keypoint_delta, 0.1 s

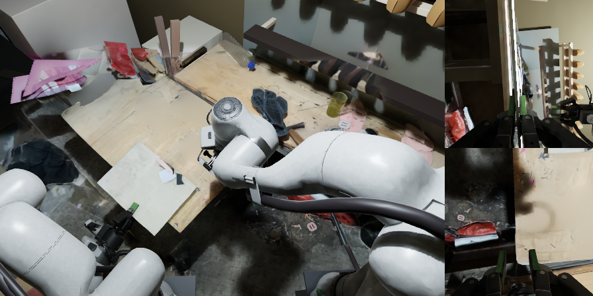R 18 855 430, 5 99 12, -75 -4 66, 29. L -357 1029 313, 49 -6 87, -4 -100 -4, 4. Camera 1046, -2 88 48, 100 2 0

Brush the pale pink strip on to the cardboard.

R505498503498501501496500500 L511497513501509500500500499
